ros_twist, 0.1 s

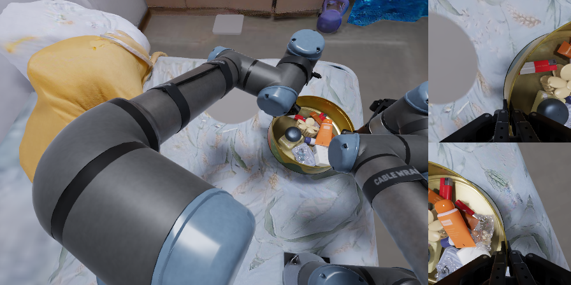R 386 -363 154, 6 0 -100, -47 -88 -2, 4. L 509 -132 160, 6 1 -100, -47 -88 -3, 4. Camera 86 5 809, 41 10 -91, 11 -99 -6

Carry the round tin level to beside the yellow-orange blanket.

right_twist: {linear: {x: 0.011, y: 0.227, z: -0.011}, angular: {x: 0.00, y: 0.00, z: 0.00}}
right_gripper: {position: 0.000}
left_twist: {linear: {x: 0.012, y: 0.224, z: -0.012}, angular: {x: 0.00, y: 0.00, z: 0.00}}
left_gripper: {position: 0.000}
